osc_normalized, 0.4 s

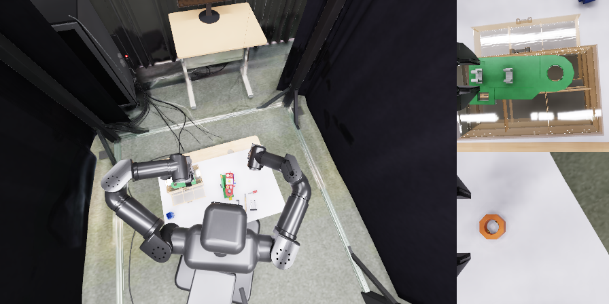R 485 -163 84, -1 1 -100, -99 16 1, 58. L 327 235 184, 0 0 -100, 96 27 0, 24. Camera 66 -6 1294, 38 2 -92, 8 -100 2

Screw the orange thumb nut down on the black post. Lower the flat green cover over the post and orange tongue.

[0.000, 0.000, 0.000, 0.000, 0.000, 0.000, -0.10, -0.002, 0.040, 0.005, 0.003, 0.008, 0.031, 0.55]
